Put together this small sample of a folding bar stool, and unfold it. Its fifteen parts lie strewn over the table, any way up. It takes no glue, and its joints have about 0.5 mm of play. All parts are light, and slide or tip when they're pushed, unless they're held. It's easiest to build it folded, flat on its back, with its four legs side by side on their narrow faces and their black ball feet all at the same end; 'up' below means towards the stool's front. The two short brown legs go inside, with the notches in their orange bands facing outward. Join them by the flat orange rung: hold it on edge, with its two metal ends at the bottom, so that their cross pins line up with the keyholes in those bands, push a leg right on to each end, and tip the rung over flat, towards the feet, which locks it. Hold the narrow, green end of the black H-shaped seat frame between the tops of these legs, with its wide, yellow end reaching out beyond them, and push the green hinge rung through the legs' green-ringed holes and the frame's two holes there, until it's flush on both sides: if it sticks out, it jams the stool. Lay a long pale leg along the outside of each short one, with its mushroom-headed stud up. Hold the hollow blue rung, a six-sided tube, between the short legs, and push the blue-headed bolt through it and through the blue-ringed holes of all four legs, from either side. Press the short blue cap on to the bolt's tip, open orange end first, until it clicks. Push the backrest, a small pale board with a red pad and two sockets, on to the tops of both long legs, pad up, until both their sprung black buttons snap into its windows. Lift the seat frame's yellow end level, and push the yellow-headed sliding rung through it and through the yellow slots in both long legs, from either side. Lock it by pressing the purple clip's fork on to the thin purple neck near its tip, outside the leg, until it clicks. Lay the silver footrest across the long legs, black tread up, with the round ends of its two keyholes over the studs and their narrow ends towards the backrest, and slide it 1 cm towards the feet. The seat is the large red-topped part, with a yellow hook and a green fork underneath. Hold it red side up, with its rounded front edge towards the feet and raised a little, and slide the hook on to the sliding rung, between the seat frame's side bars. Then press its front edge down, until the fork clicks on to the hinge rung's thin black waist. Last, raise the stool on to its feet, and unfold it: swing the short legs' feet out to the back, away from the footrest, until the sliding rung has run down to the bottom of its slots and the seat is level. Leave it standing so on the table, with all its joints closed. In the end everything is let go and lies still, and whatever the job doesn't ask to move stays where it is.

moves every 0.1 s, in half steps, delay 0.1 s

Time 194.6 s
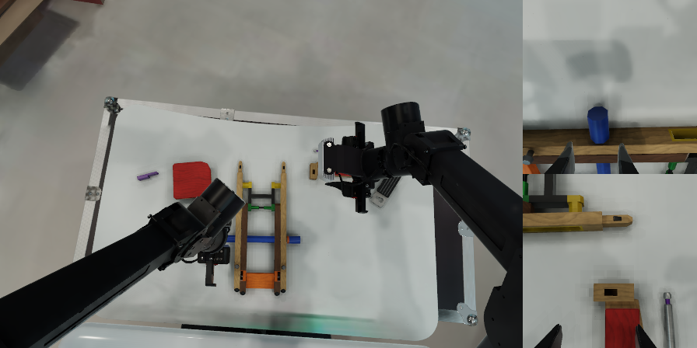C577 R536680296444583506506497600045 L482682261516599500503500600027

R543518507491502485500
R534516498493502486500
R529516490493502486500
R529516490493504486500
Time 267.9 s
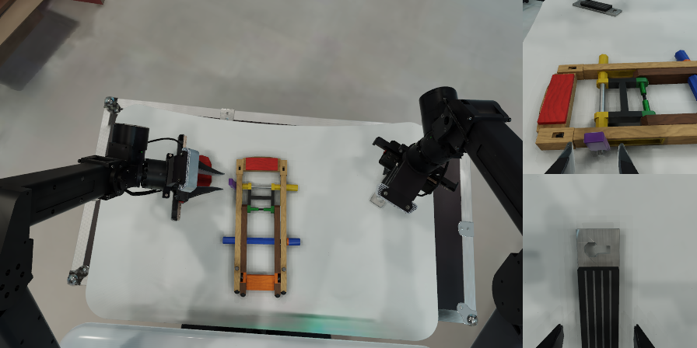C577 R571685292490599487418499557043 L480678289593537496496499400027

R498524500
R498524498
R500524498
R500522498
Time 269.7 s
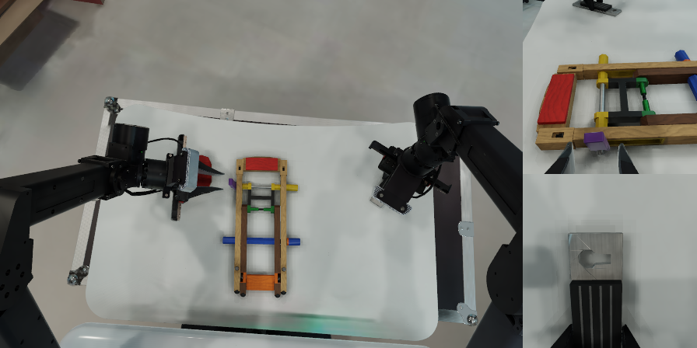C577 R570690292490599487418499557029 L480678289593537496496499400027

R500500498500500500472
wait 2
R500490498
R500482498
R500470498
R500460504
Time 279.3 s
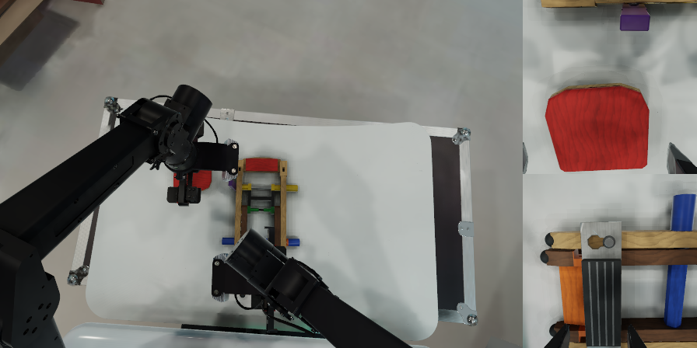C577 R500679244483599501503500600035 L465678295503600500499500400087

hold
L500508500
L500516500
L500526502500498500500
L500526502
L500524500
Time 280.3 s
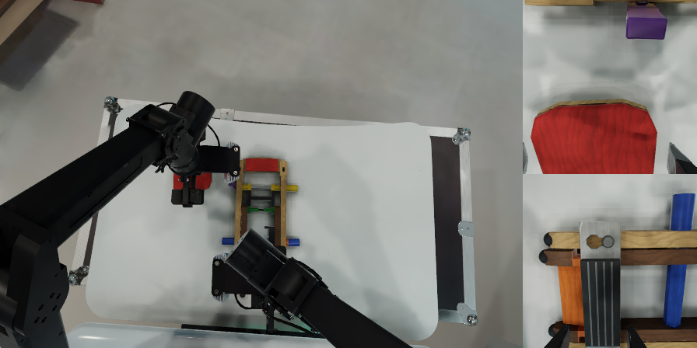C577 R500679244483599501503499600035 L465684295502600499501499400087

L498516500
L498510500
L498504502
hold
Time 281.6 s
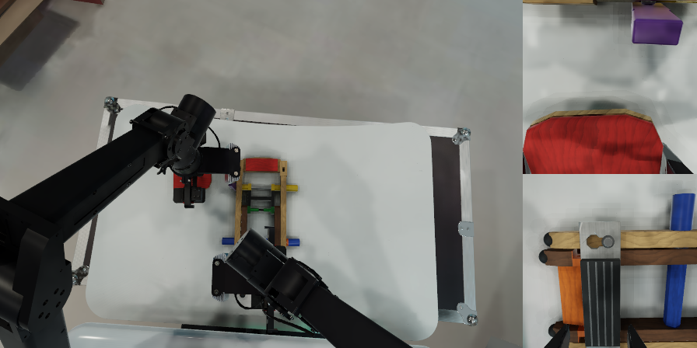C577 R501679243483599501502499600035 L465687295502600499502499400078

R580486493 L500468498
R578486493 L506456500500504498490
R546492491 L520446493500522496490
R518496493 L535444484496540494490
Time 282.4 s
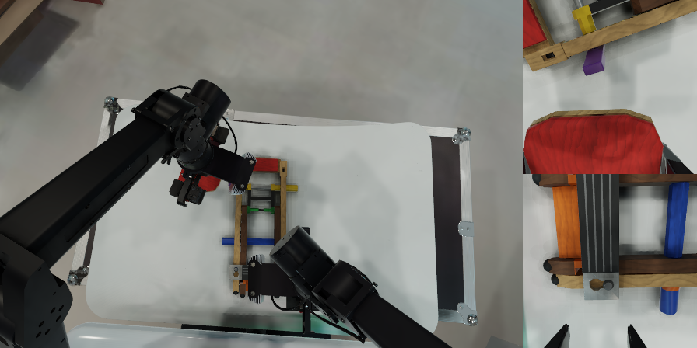C577 R515677243483599502503498600035 L475671292506600493460496408078

R502500496 L577486447481610487490
L577488447481610487490
L575504447483606485490
L571518448481604487490
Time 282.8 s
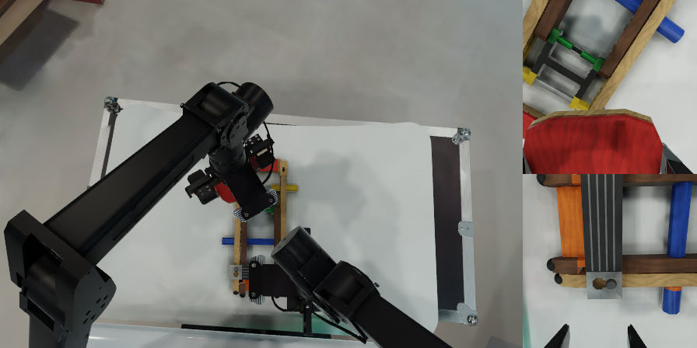C577 R515677243483599501503499600035 L489669285504598480412494453078

L556528458485584489490
L542530465487564491490
L521526481492536495490
L509524487494516496490
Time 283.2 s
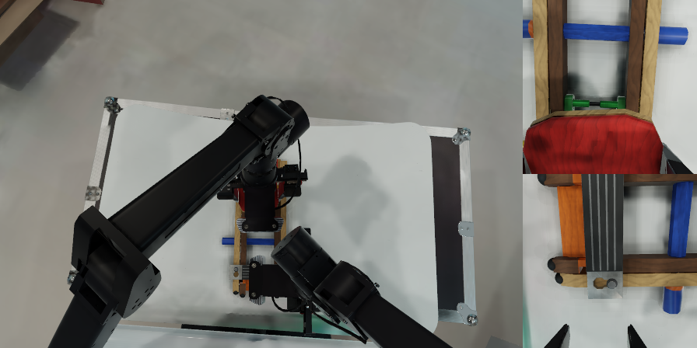C577 R515677243483599501503499600035 L498675280498596472400497498078

L503520492496506498490
L506520494
L504512494
L503504492
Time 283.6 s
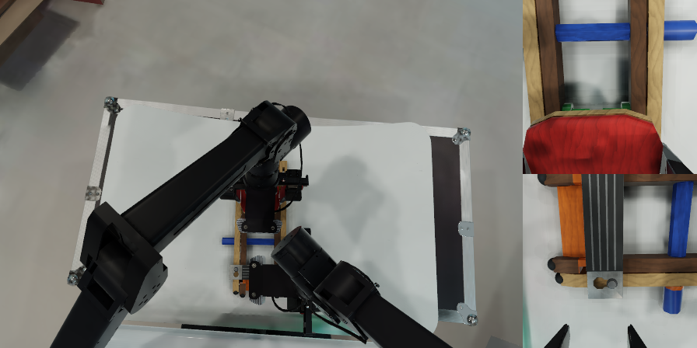C577 R515677243483599501503499600035 L499679280497596472400498502078

L503498492
L503498492
L503496492
L502496492
L502496492
L502498494
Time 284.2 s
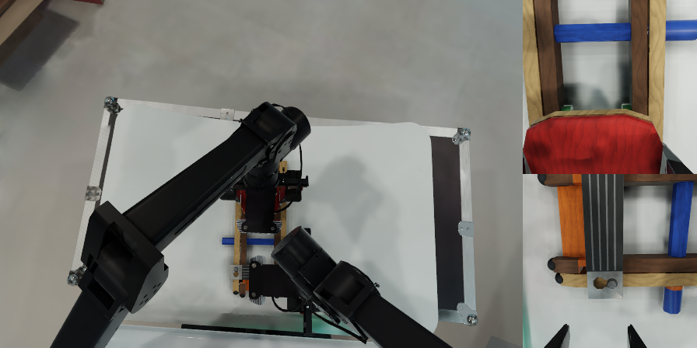C577 R515677243483599501503499600035 L499680279497596471400498503078

L502498496
hold
hold
hold
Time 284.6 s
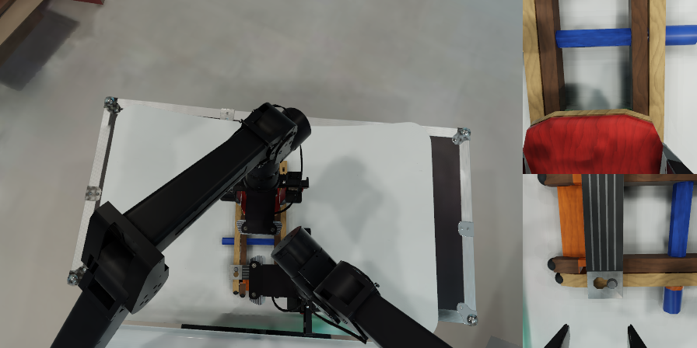C577 R515677243483599501503499600035 L499680278497595470400498503078

hold
L502498500
L502496498498500498490
L502496498
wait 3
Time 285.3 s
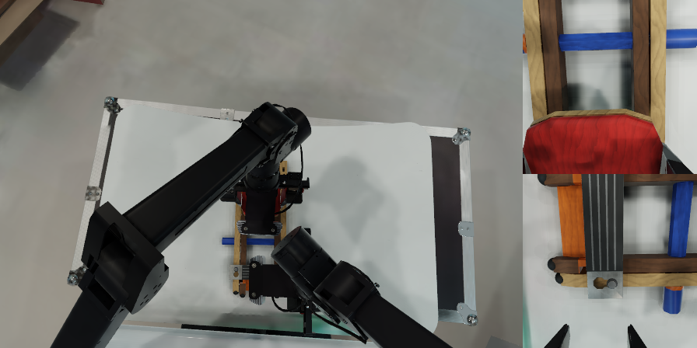C577 R515677243483599501503499600035 L499679278498595469400499503078

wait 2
L500502500
L498504502
L498508502
L498512502
L500516502
L500520502
L500516500
L498516502
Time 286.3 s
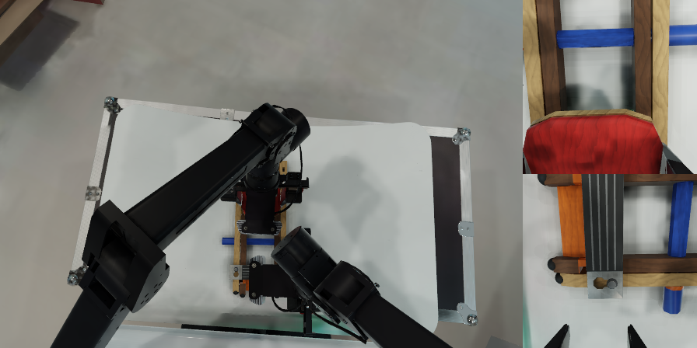C577 R515677243483599501503499600035 L499681278498595469400499503078

L498516502
L498514504
L500510504
L500508502
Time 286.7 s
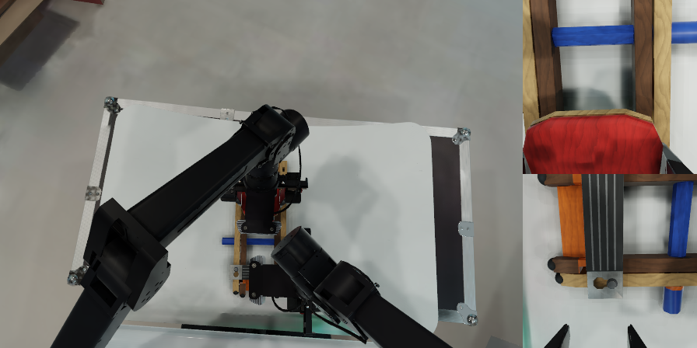C577 R515677243483599501503499600035 L499682279498595469400499503078

L500506502
L498504500
L498504500
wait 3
L500502502
L500502502
L500504506
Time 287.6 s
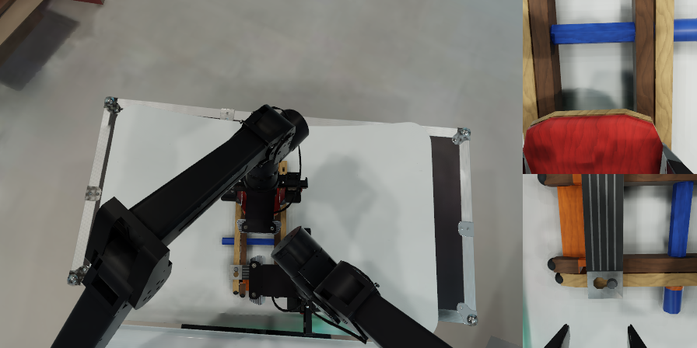C577 R515677243483599501503499600035 L499683279498595469400499503078

L500502508
L498502508
L498502508
L498502506
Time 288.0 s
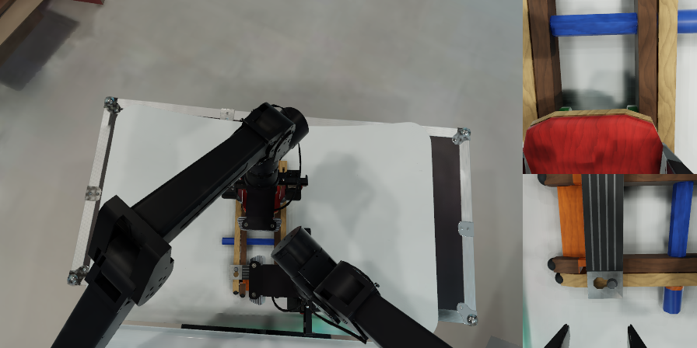C577 R515677243483599501503499600035 L500684280499595469400500503078

L498502504
hold
hold
hold
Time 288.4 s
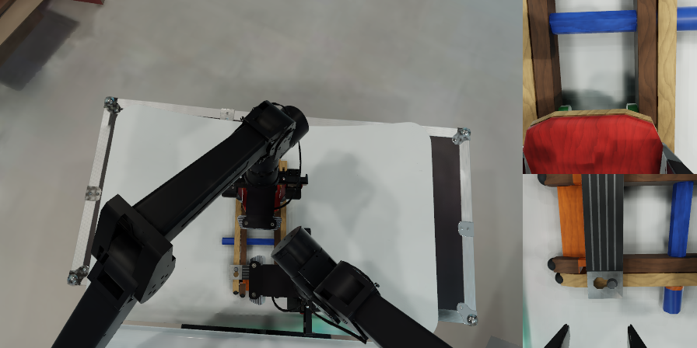C577 R515677243483599501503499600035 L500684281499595469400500503078

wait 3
L498500502504500502490
L498502502
L500502500508500502490
L500504498512500501490
L500504498516498501490
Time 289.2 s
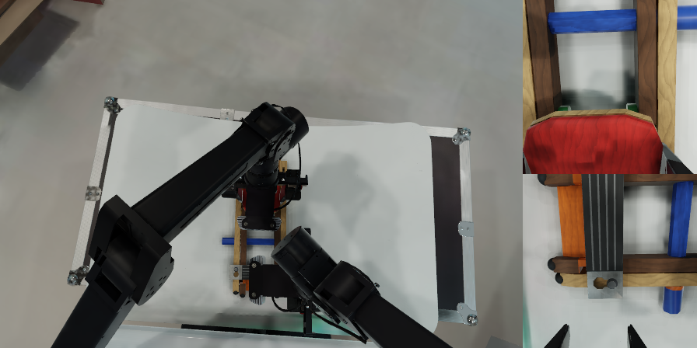C577 R515677243483599501503499600035 L500684281499596471400500504078

L500504498516498501490
L500504498516498501490
L500506498518498501490
L500506498520498501490
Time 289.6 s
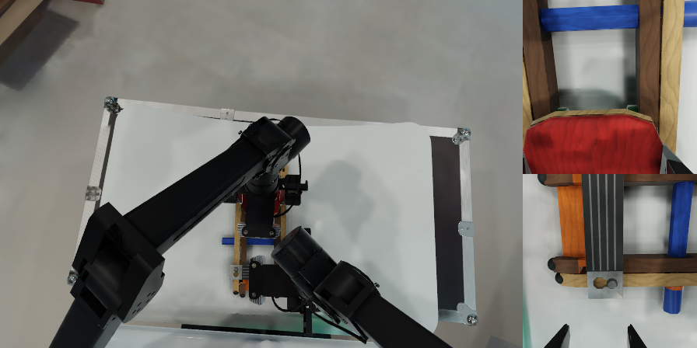C577 R515677243483599501503499600035 L500685280499598481400499504078

L500506498522498501490
L500508500524498501490
L500508500524498501490
L500506500518498501490
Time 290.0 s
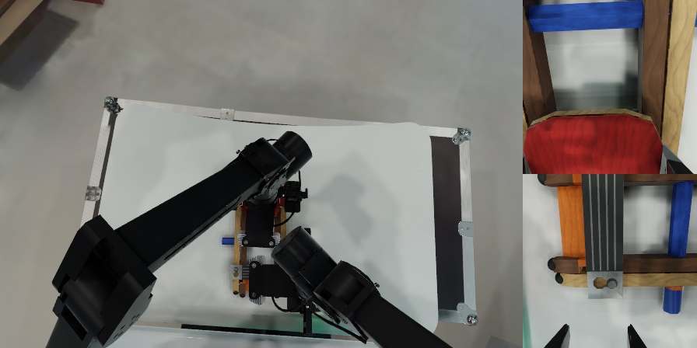C577 R515677243483599501503499600035 L500686279499600494400499504078

L500506502514498499490
L500506502510498499490
L500506502506498500490
L500504502
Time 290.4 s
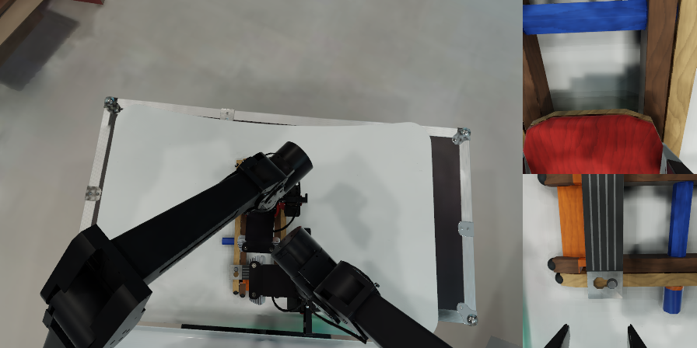C577 R515677243483599501503499600035 L499687279499600501400499504078

L502504500
L500504502
L502504502
L502504500
L500504500
L500504502
L500504502
L500502502
L500498502500500498490
L500498502500500498514
L500498502500500500511
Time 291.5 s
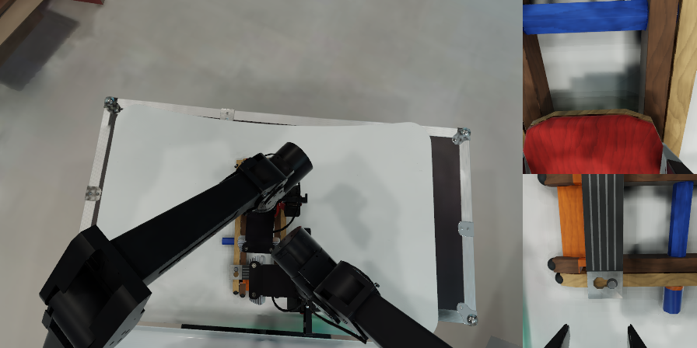C577 R515677243483599501503499600035 L499687279499600501400499503078

L500498502502500500510
L502500496
L504498494
L504496494
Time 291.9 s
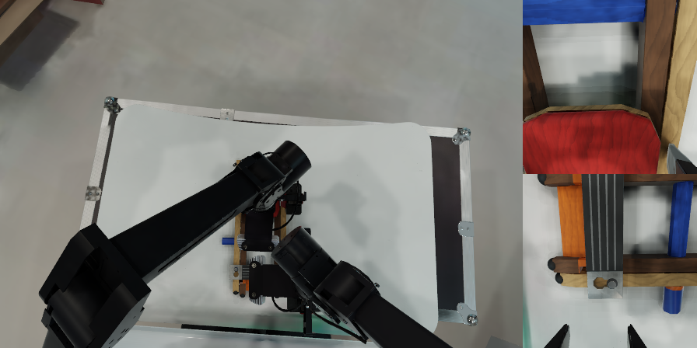C577 R515677243483599501503499600035 L499687280499600502400499502087

L504498494
L504488494
L502478496
L500466496
L500458498
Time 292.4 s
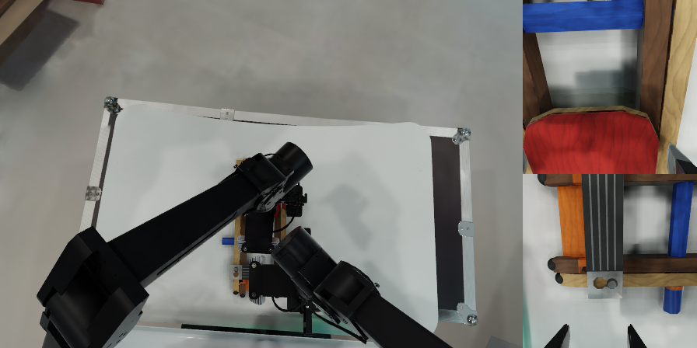C577 R515677243483599501503499600035 L499685279499600502400499503087

R509496511500498502500 L478466497498484496500
R518494525498498504500 L453478493498468494500
R530490558498498508500 L415484489497440490500
R533488584501498512500 L391484491497418486500
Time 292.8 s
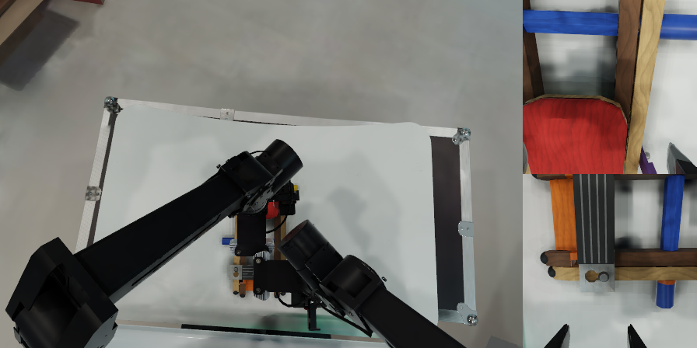C577 R518676246481598500502500600035 L493680277500600501400500491087

R519496607501496514506 L389480489499404482500
R501502616499496516506 L397480486499398482500
R477508622499494518506 L409480484499396480500
R469510622499496518500 L417480483497394480500
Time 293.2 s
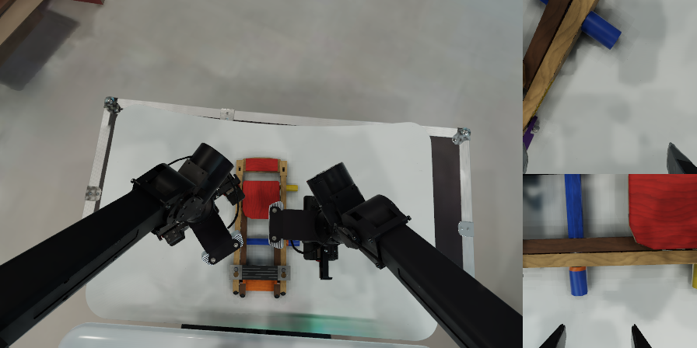C577 R521675268472596502504499600041 L471676274507600502422507438087

R455516615499496518500 L423480483497394480500
R447518610499496516500 L427480481497394480500
R434522592499498514500 L427480481497394480500
R427522579497498512500 L425482481497394482500
